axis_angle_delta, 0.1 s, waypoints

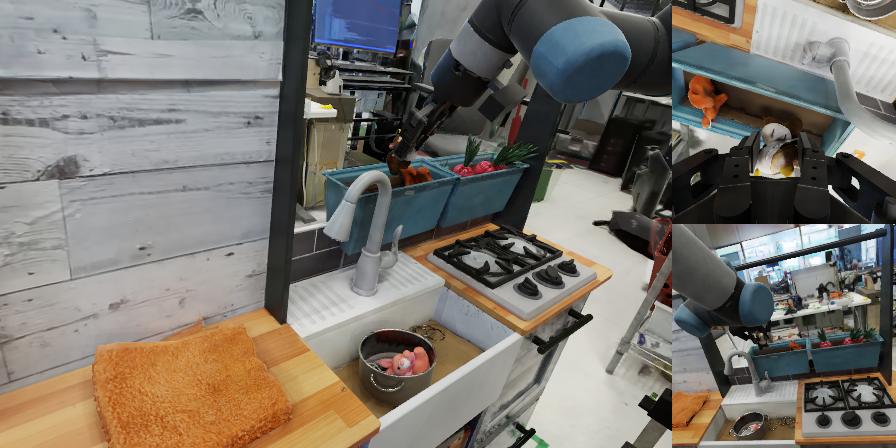R 765 -101 353, 49 0 -87, -28 95 -15, 33. Camera 321 395 509, 70 -58 -43, -58 -80 14

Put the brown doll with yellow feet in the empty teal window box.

position: 4.6 3.7 -1.9; rotation: 0.40 -0.53 -0.75 4.3; gripper: 0.0
